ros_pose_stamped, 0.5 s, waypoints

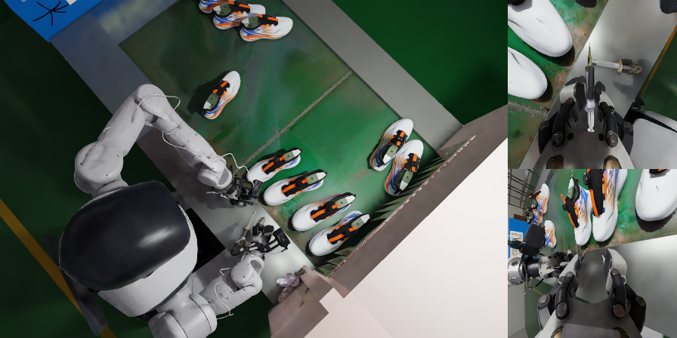R 327 -139 146, 66 49 -58, 4 -79 -61, 43. L 305 -19 77, 17 -59 -79, -76 -59 28, 15. Camera 285 -123 1382, 10 15 -98, 84 -54 0
right_pose: {position: {x: 0.3274, y: -0.1392, z: 0.1462}, orientation: {x: -0.882, y: 0.095, z: -0.340, w: 0.311}}
right_gripper: {position: 0.0427}
left_pose: {position: {x: 0.3050, y: -0.0189, z: 0.0770}, orientation: {x: 0.868, y: -0.376, z: 0.204, w: 0.250}}
left_gripper: {position: 0.0147}

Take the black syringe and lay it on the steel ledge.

right_pose: {position: {x: 0.3265, y: -0.1409, z: 0.1435}, orientation: {x: -0.884, y: 0.094, z: -0.338, w: 0.309}}
right_gripper: {position: 0.0438}
left_pose: {position: {x: 0.2562, y: -0.0083, z: 0.0529}, orientation: {x: 0.817, y: -0.529, z: 0.170, w: 0.156}}
left_gripper: {position: 0.0000}
